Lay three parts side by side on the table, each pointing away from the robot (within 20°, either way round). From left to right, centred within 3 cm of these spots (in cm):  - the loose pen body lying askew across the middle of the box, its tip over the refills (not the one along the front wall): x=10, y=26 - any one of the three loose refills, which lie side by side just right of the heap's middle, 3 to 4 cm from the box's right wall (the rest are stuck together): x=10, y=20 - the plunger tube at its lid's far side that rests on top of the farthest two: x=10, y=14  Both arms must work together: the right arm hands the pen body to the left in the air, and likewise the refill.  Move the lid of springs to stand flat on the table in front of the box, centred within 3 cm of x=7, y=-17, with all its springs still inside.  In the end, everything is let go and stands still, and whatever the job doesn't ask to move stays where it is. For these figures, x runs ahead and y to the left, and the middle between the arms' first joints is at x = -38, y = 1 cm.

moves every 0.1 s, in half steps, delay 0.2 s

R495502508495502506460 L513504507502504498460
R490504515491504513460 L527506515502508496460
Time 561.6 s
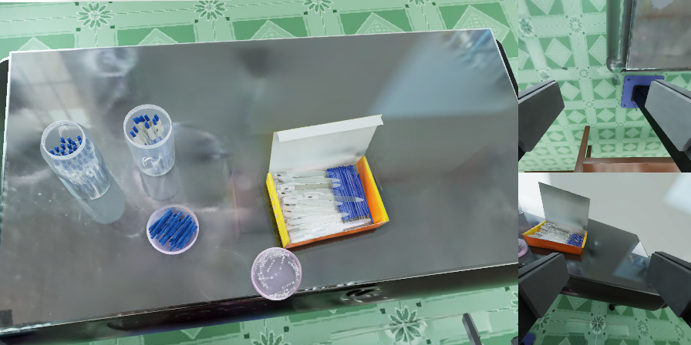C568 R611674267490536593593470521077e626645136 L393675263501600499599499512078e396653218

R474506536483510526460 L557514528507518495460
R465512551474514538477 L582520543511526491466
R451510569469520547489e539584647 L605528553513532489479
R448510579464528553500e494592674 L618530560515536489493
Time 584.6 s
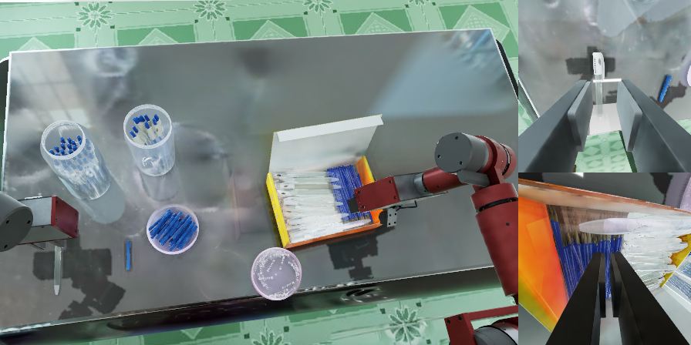C568 R572714320449586501417452471007e605640253 L435708299514599501598486510022e406640234

R506498503497498508500
R504502502
R504500502
hold
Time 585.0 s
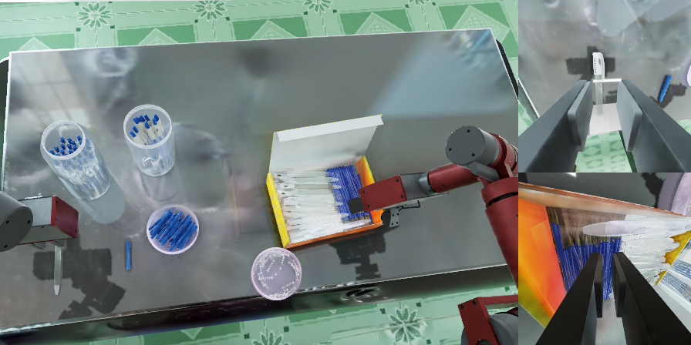C568 R573714320446584499420448471008e607638255 L435708299514599501598486510022e406640234

hold
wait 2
R500502500
R500504500
hold
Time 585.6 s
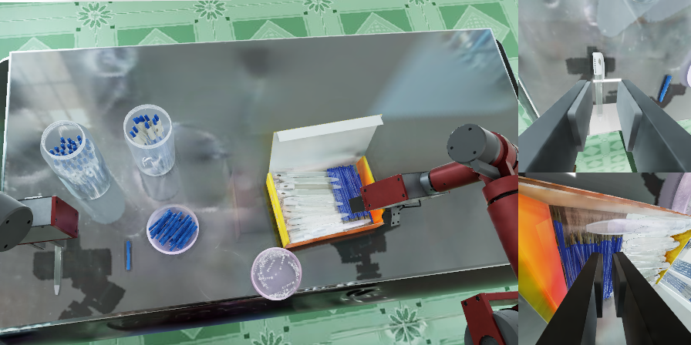C568 R573714320445584499420448471008e607637256 L435708299514599501598486510022e406640234

R500502500
hold
hold
hold
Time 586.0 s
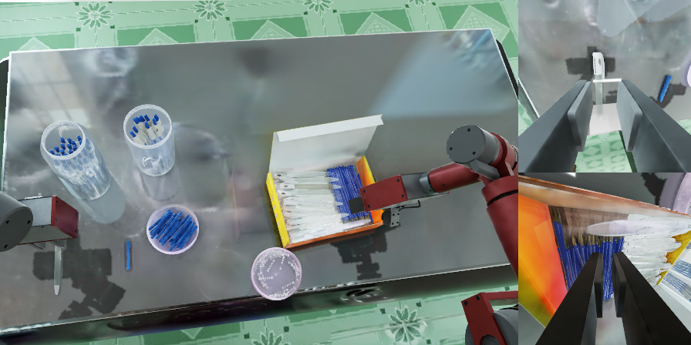C568 R573715320445584499420448471008e608637256 L435708299514599501598486510022e406640234

hold
R502500500
R504500500
R504500502
hold
R502500500
R502502500
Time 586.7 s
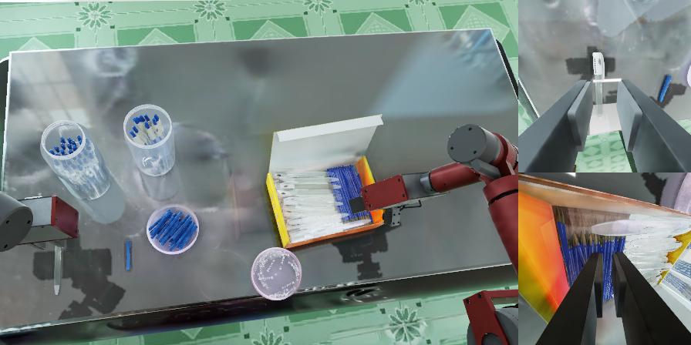C568 R573715320445584499420448471008e608636256 L435708299514599501598486510022e406640234

hold
hold
hold
hold
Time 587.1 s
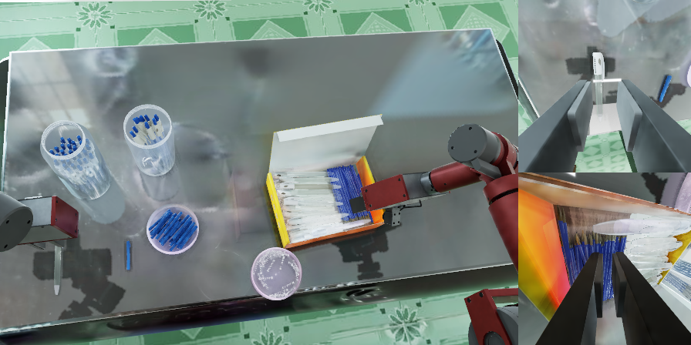C568 R573715320445584499420447471008e608636256 L435708299514599501598486510022e406640234

R504500500
R508500501
R508500503502502498500
R508500503502502496500
R506504499503502490500
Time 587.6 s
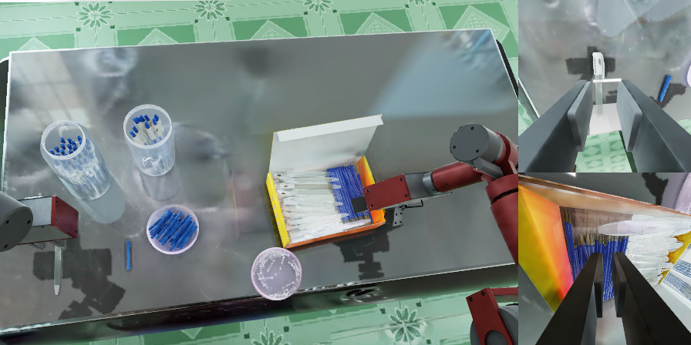C568 R575714321446584500419448471008e608637256 L435708299514599501598486510022e406640234

R506502501504502484500
R500504498503500490500
hold
hold
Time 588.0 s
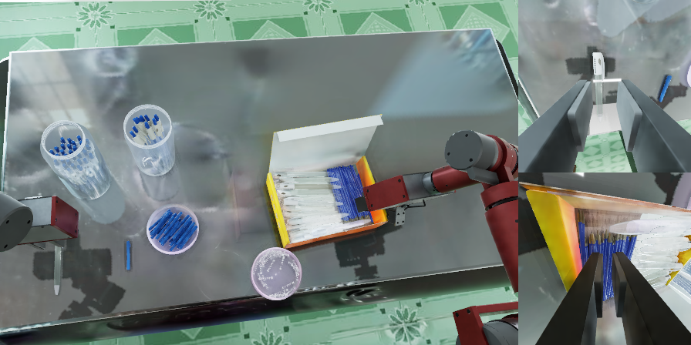C568 R576715321452588503415455471008e606640253 L435708299514599501598486510022e406640234

hold
hold
R498496500
R500494500
R496496500503494492500
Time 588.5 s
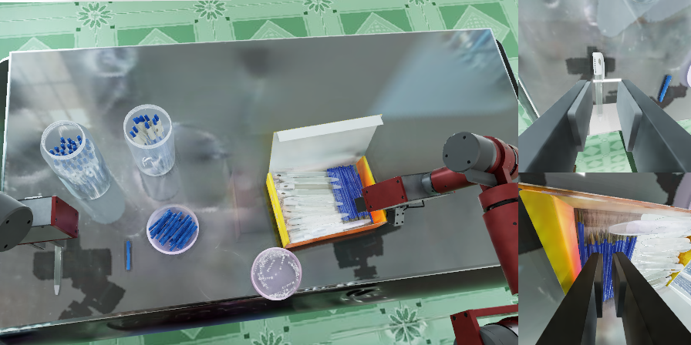C568 R576715321452588503415455471008e605641252 L435708299514599501598486510022e406640234

R490498497506488482500
R484500494506486479500
R483504492508484479500
R486506495505490486500
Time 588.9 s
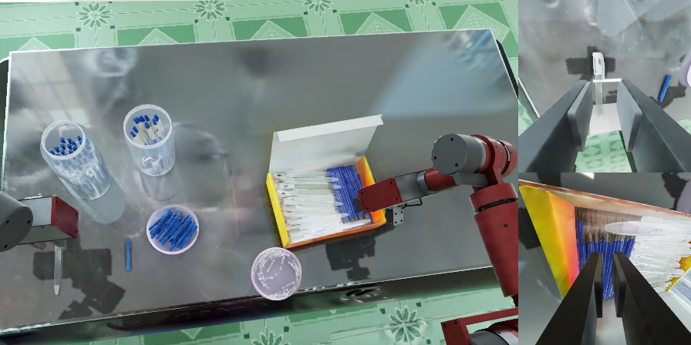C568 R575714320464593503413467462008e602642251 L435708299514599501598486510022e406640234

R490506497503498494500
R498504500
R500504498
R502504500
